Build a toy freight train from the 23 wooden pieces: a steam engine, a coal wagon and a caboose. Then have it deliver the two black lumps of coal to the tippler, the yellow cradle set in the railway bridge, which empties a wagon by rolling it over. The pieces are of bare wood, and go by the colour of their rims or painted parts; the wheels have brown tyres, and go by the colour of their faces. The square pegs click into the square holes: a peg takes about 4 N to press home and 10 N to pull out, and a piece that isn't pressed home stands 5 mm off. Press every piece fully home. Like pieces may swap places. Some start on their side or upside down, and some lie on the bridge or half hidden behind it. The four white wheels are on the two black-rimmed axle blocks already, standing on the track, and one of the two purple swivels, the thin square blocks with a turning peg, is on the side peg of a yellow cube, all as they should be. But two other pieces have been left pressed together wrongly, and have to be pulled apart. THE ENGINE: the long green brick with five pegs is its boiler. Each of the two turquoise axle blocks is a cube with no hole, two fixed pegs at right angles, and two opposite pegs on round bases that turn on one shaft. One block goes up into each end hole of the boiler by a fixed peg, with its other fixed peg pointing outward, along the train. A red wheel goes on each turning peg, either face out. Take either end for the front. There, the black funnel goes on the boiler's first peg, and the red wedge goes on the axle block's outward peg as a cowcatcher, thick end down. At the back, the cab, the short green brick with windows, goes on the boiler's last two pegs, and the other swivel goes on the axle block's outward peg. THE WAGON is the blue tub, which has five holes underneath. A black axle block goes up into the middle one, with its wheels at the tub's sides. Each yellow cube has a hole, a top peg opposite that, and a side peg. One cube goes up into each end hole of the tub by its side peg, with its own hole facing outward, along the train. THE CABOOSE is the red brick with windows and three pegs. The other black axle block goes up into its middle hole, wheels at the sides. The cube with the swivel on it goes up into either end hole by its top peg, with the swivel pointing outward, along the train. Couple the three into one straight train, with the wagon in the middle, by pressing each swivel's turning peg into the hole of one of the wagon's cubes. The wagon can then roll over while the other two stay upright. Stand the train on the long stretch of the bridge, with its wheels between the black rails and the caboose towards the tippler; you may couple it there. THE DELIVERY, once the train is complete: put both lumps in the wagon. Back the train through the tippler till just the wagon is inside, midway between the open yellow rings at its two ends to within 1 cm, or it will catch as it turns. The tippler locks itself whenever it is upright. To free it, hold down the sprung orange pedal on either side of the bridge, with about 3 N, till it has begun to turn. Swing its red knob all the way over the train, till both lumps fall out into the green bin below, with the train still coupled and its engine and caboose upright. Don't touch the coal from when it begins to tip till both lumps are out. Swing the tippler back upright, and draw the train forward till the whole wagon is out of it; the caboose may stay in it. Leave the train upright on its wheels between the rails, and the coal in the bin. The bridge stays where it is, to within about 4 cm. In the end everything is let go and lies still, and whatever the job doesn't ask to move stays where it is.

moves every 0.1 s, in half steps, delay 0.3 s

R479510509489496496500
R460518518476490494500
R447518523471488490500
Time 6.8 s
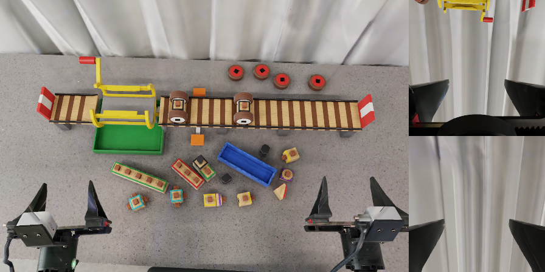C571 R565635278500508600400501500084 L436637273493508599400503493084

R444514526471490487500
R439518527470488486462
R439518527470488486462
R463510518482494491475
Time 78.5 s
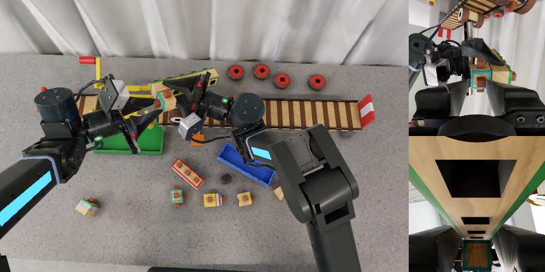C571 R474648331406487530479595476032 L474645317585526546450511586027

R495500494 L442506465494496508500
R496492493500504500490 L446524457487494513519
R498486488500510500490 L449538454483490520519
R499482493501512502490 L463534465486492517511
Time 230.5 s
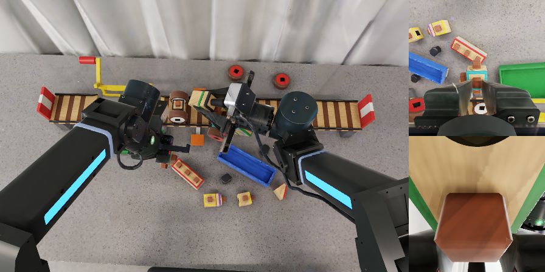C571 R494636318406506534467513406031 L474667297521598505404519519013

R479512487503494500490 L492444530504520486490
R481514487 L494452524503516487490
R481512487500496500490 L498460517501514489490
R484506490 L499470511502512490490
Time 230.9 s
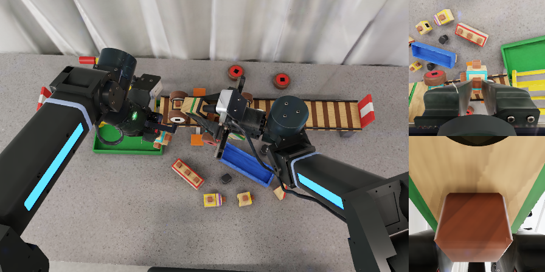C571 R490638315405506530471513405031 L472656306531595506410527533013

R485508492502496499490 L504476507501508492490
R484510490 L507480505501504494490
R485510489500496500490 L507482502501504494490
R487510490 L507484502
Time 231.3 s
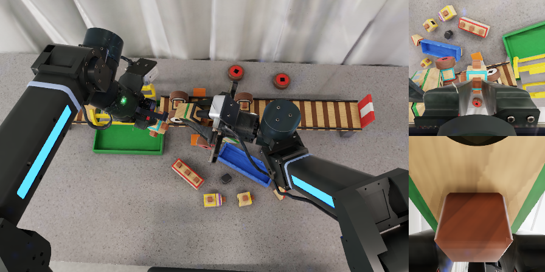C571 R487639313404506527474513404031 L471650309536593505414531540013

R488510492503498500490 L508484501501504494490
R488510492503496500490 L508486501
R487508490 L510486502
R492506494 L508490501
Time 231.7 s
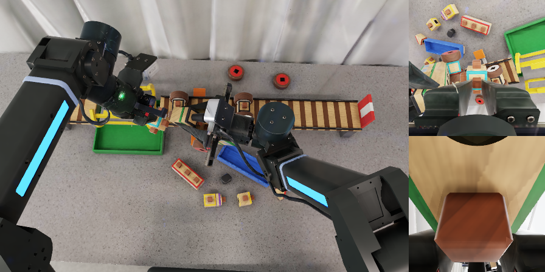C571 R484641311403506525476513404031 L471647310538593505415532542013

R495502497 L506494501
L504496499
R500504500 L503496500
R500504500 L503496500
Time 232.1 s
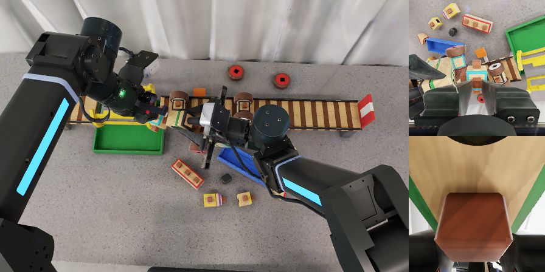C571 R482641309403506523478513403032 L472645311538592505416532543013

R500504500 L503494500
L503496500
hold
hold
hold
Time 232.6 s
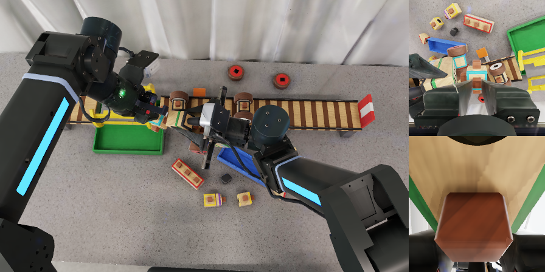C571 R482642309403505523478513403032 L473645311539592504416533543013

L505498496499500498490
L511498494497500497490
L512496493
L513494494
L510492497
L507490499
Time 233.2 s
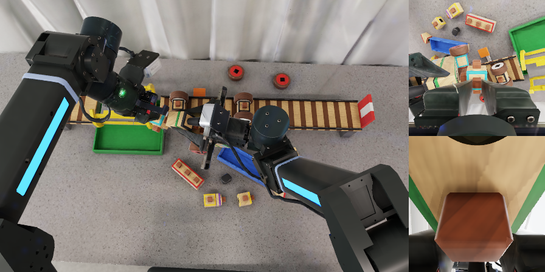C571 R482642309403505523478513403031 L473644310540592504417534543013

R500502500497498500490 L505488503
R499506498 L505488506
R499508496 L504488507500500497490
R498510494495498497490 L502486509
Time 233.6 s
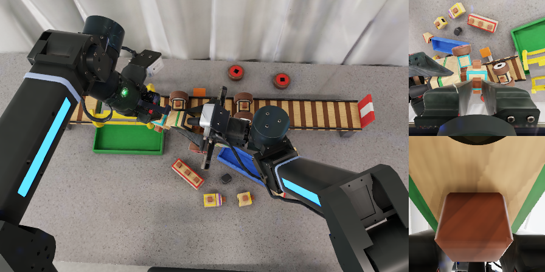C571 R482642309403505523478514403031 L474643310540592504417535543013

R499510493495498497490 L499488508
R499512493493498498490 L499492508
R499514493493496498490 L502490506505500496490
R499514493493496498490 L504488507507500496490
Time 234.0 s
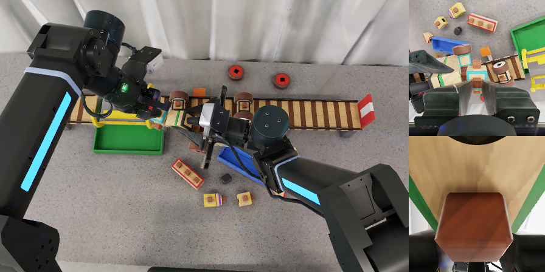C571 R482641310403505523478514404031 L474642311540592503416535543013

R499512493493496498490 L505490506501494492490
R501512494493498498490 L507492502494490484490
R501510494 L507498496485484473490
R502508496496498498490 L509502492480482467490
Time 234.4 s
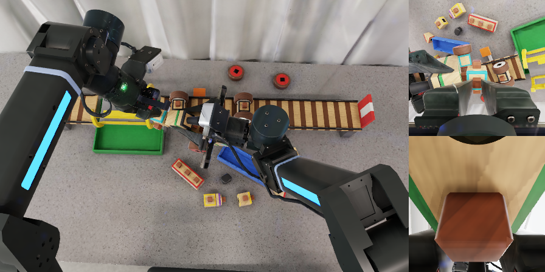C571 R482641310403505523478514404031 L474642311540592502417535543013

R502504499 L518498490483484470490
R501502502499502498490 L522492489487490475490
R501504504 L535478492486494477490
R498504504 L546466490482498476490
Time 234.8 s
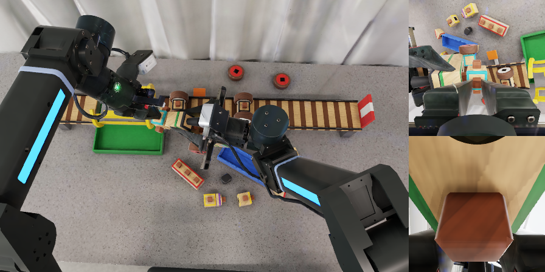C571 R482642309403506522479513403031 L474644310550586497418549531013

R498504504499502498490 L545466489486500477490
R495508497 L553462485495504475490
R492512494496498498490 L560458479498506473490
R491514492 L566454479498508473490
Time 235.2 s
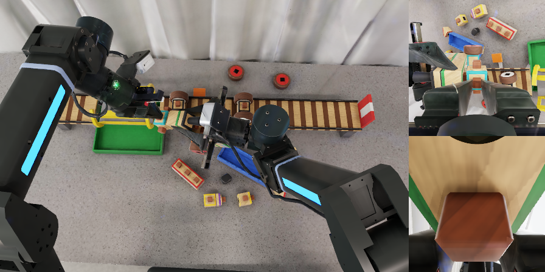C571 R483642310403506523477512403031 L475644310554584494419554524013

R491514492 L567452478500510472490
R490516491495498497490 L570448475503510463490
R487518490493496495490 L574444473507510455490
R487518490493498495490 L576440473510510450490
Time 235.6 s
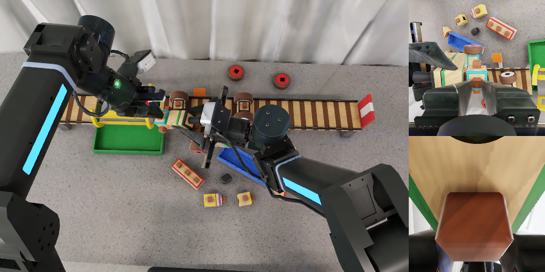C571 R483642310403506524477512403031 L475644310553584494419553524013

R488518492493500495490 L579438476508510447490
R489518496495500497490 L574440480499506446490
R490516498493502498490 L574438480494504445490
R490514498493502498490 L576436481492508452490
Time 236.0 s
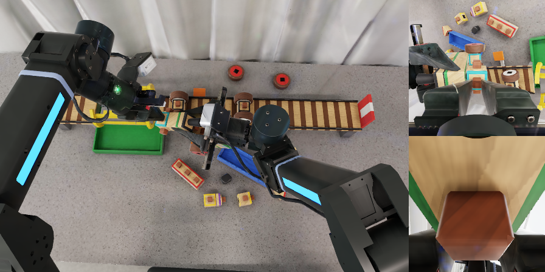C571 R482643309403506522479512403031 L476644309555584498420553528013

R490514498492502496490 L576438481492512462490
R489516496492500496490 L574438483495510463490
R491518495492500496490 L574442480495510463490
R489520493492500496490 L573444478495510463490
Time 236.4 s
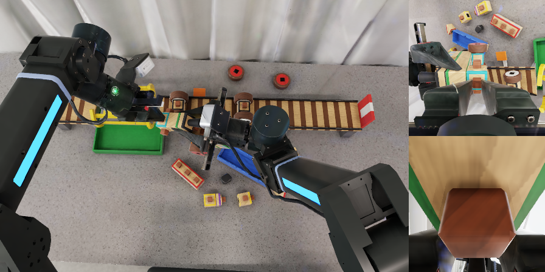C571 R482642309403506522479513403032 L476644309558581498422556525013

R489520493492500496490 L573444478496510461490
R488520492493500495490 L572444477496508461490
R488520492493498495490 L572444477496508461490
R488520492492498496490 L573444478496508461490
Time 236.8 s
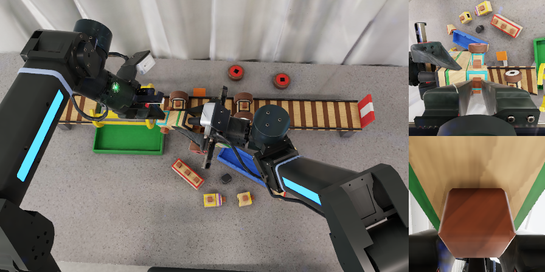C571 R483642310403506523478512403032 L476643310558582497421556525013

R488520492493500495490 L573444478496508461490
R488520492493500495490 L572444477496508461490
R488520492493498495490 L572444477496508461490
R492514494495498497490 L551460483494506474490
R496508495496500498490 L535474489491504486490
R496508495 L532476489491504486490
R497506497500500497490 L519486492492502494490
R499500498 L509492495494500499490
R502498499503500500490 L503496497495500504490
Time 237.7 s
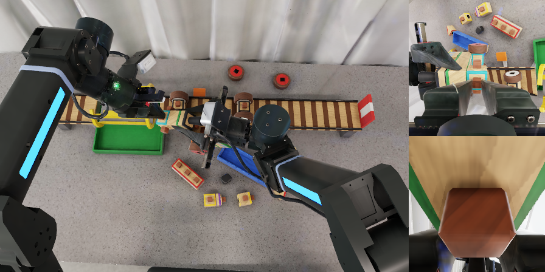C571 R483642310403506523478511403032 L477643310557582495421556525013

R502498499 L496500501495498507490
R500496500 L493502501495498507490
R500494500506498501490 L487506500503498503490
R500492500508498501490 L483508501511496501490
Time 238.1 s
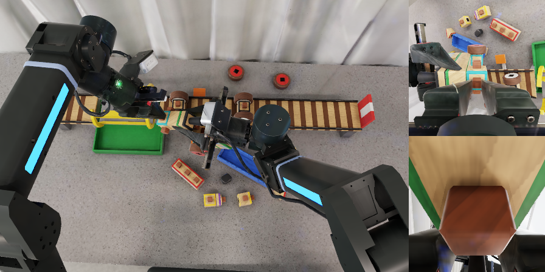C571 R483642310403506523477510403032 L477644310555583492420555524013

R501490502508500501490 L481510503517496499490
R505486506507502502490 L480508507519498497490
R505484509507502502490 L481508511517498499490
R506482511505504503490 L482506513506500508490
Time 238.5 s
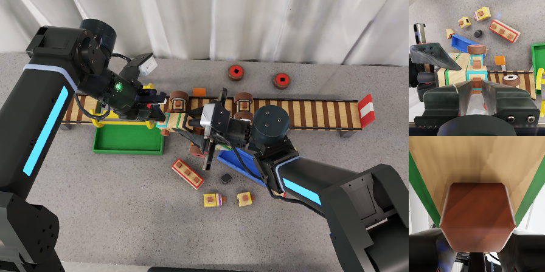C571 R483643309403507522479510403032 L476645309556583494420555524013

R506482511505504503490 L485504513497500515490
R506484511504504505490 L483504511497500515490
R505484506 L482506507500500513490
R504484505505500503490 L481506505502498512490
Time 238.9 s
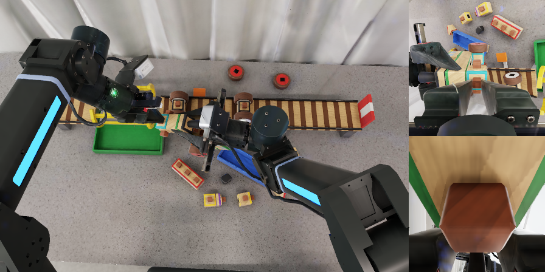C571 R482643309403507522479512403032 L476645308558581497422557525013

R504488505 L481508505502498512490
R503490503 L480510504502498512490
R503490503 L480510504502498512490
R503490503 L480510504502498512490
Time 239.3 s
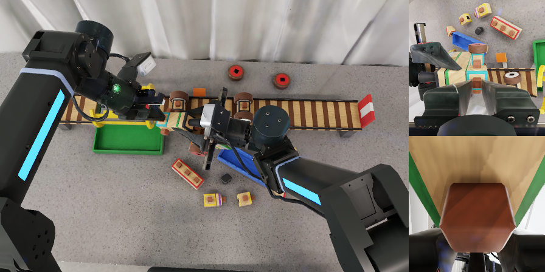C571 R483643309403506522478512403032 L476644309557582496421556525013

R501492502 L480510504502498512490
R501492502 L480510504500498510490
R503492503 L480512504500498510490
R501498502 L491504502501500504490
R499504498500500500490 L503498500500500500490
L503498500500500500515
L502500499500500500515
L500500500499500498512
R498504501 L507496499
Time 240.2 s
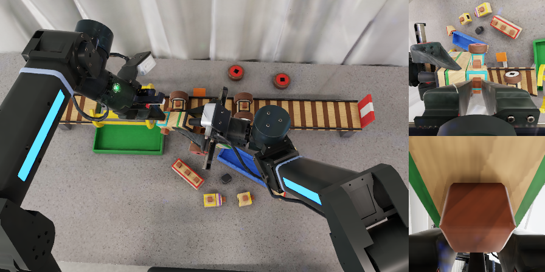C571 R483642309403506522479512403032 L477644309557582496421556525014

R498504501 L509496498499500493500
L509496498
R500504503 L507496499
L507496499
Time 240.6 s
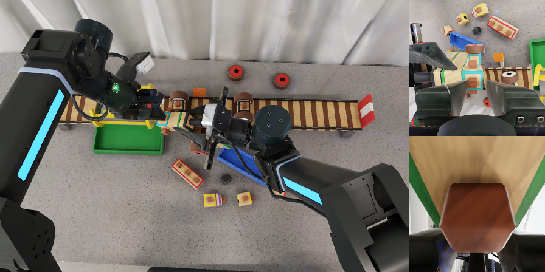C571 R483642309403505522479512403032 L475644309555583496420554525027

L506496498
L496478498
L482462500
L477452504502496496500
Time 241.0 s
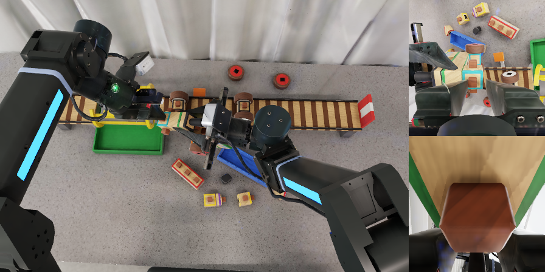C571 R483642309403506522479512403031 L475644310556583496420555525027

L478456505499492493500
R504500502488500505490 L489462512501486489519
R508498504479502509490 L497464518503480485519
R514496504472502513490 L501472523503476482512
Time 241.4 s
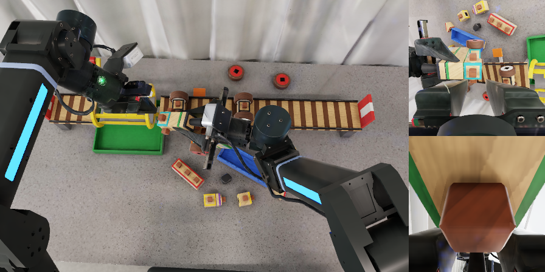C571 R483643309403506522479512403031 L471638311557582499420555524027

R514492504469502516490 L504476523505476481500
R515494503464502517490 L503482519503476479500
R515494503463500518490 L503482516505478478500
R517494502461500519490 L503484510504480476500
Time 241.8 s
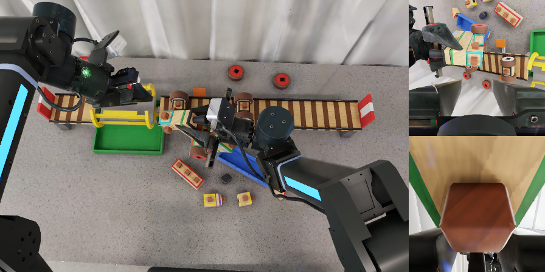C571 R485643311403504524476498403031 L469633314562578509422561515045

R518494503460502520490 L502488506505482475500
R517492502457502520490 L503490500505482475500
R517492504457502520490 L500492500505484475500
R517494504457502520490 L502490499505484475500
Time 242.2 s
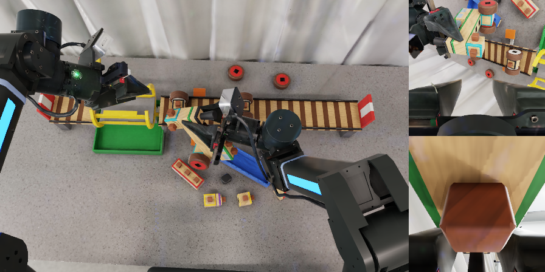C571 R488643312403500526475477406031 L468631316568571518427568507046

R518496506457502520490 L500492497505484475500
R514496507457504520490 L500490497505486475500
R509494508458504522490 L499488498505486475500
R496494511458504522490 L499490498505486475500
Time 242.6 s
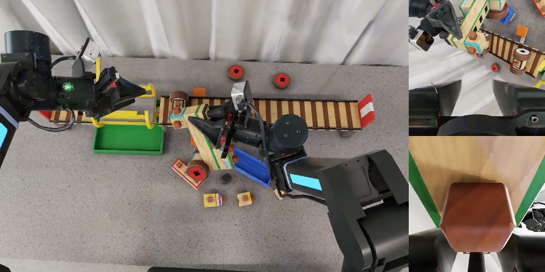C571 R492642313404495528478448417031 L467631315575559529439579499046

R485494513457504520490 L499490498505486475500
R472492513457504520490 L500490497505486475500
R469494513457504520490 L499490496505488478500
R467498514456504519490 L499490493505488478500
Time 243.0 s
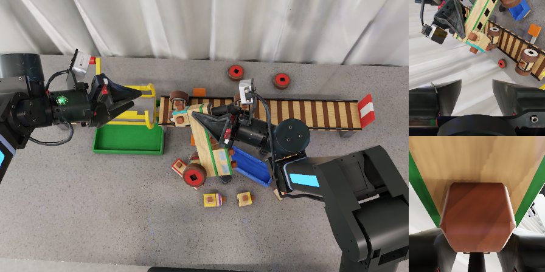C571 R492642315406491533484427434031 L466631314579547538451587495046

R469498516454504520490 L498492491505490478500
R467498517455506521490 L499498483506492476500
R467498514455506521490 L501504476506494476500
R467498514458504519490 L503508469505496478500
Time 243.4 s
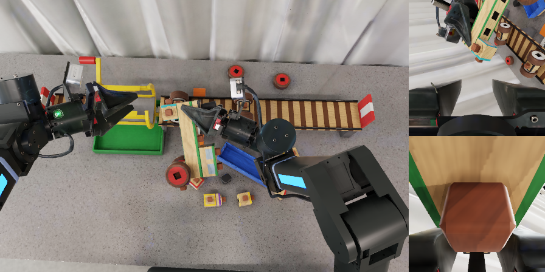C571 R486641317408489537492411455031 L465632312581536546463593492046

R472496513462504516490 L504508468505500481500
R483498511472504513490 L504502476505502488500
R485500510475504510490 L507502481505502491500
R485496507478502511490 L509504482504502492500
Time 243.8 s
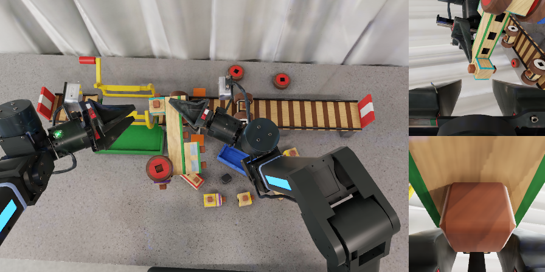C571 R480641319410489542502402478031 L464635307583525551476597491046

R484498506479502509490 L509504482504502492500
R490498503485502507490 L507500489503502495500
R491498505488502507490 L512498495
R491498505488502507490 L516500500502502496500
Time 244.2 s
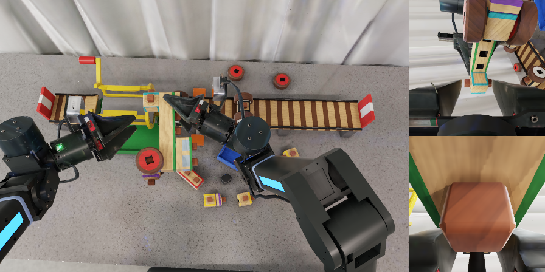C571 R477641320411490545508401493032 L465637303584519551482598492046

R488498505488502507490 L518504500
R488498505487500506490 L517504502
R493498504489500506490 L515502503
R497498503493502504490 L510500502
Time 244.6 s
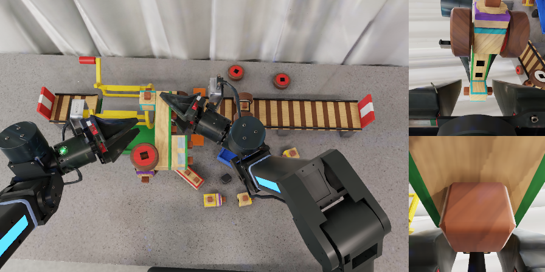C571 R475641321412490547511401500032 L466638302584517551485599493046

L504498502
hold
R499496498
R499496498
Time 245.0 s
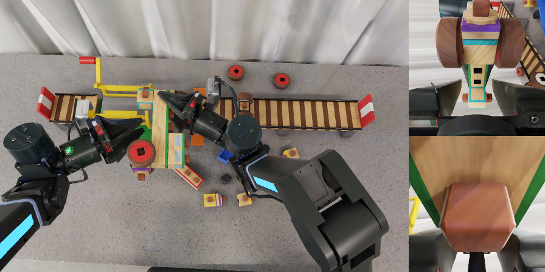C571 R474642321413491548513401505032 L468638303585516551485599493046

R499496498
R500496500
R500496500
R500496500
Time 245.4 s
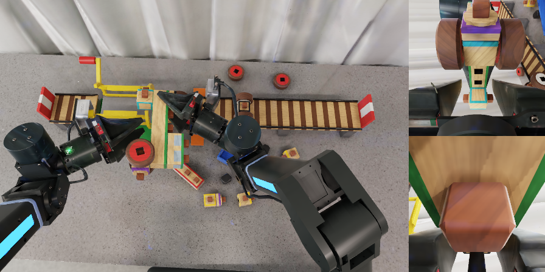C571 R474642321413491548513401506032 L468638303585516551485599493046

R500496500
hold
L514506507
L523510512499498498500
L522510511
L515506511
L515504511
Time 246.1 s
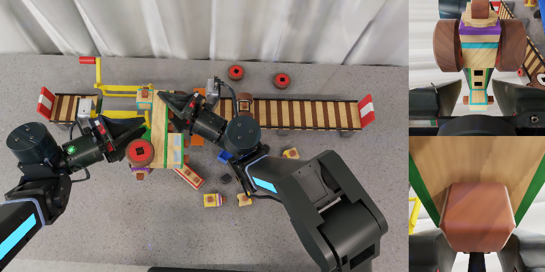C571 R474642321413491549514401506032 L469638303585516551485599494046

L515504511
L513500513
L509500511
L510500509
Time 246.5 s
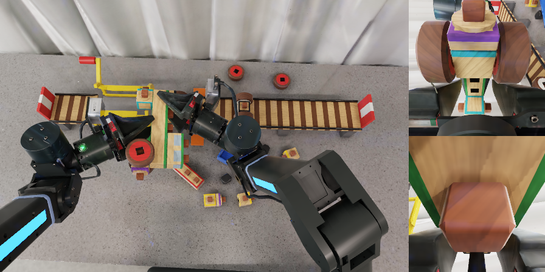C571 R474642321413491549514401506032 L474640305584516551486599492046

L510500509
L508500509
L502500506
L501498504
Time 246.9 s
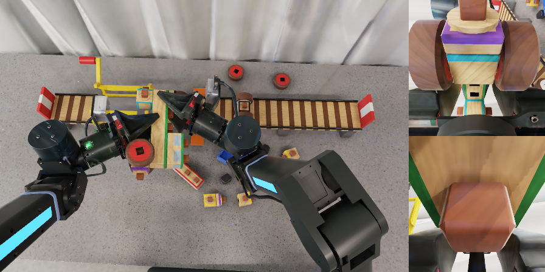C571 R474642321413491549514401506032 L476640306584516551486599492046

L500498503502500499460
L500498503502500499460
L500500503500500500467
L498502501498500501469
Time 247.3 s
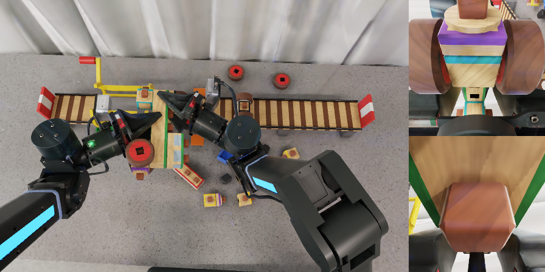C571 R474642321413491549514401506032 L477640307584516551486599493039

L498502501498500501469
L498502501500500500469
hold
hold
